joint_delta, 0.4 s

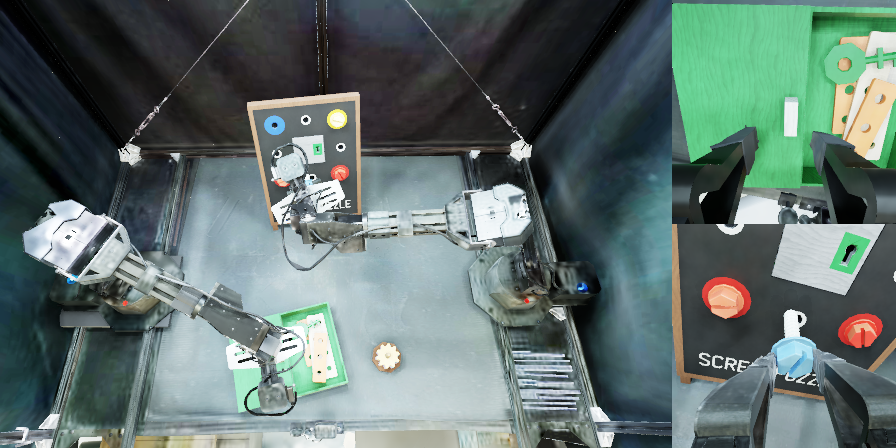R joints -2 27 -19 -54 79 75, 184 36 205, 80 8 -60, 27 -93 24, 24. L joints -25 12 8 0 70 49, -160 111 102, 1 2 -100, 25 -97 -1, 36. Camera -286 -20 962, 44 -1 -90, -1 -100 0

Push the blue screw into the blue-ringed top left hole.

R481460493496435630476 L500500500500500500499
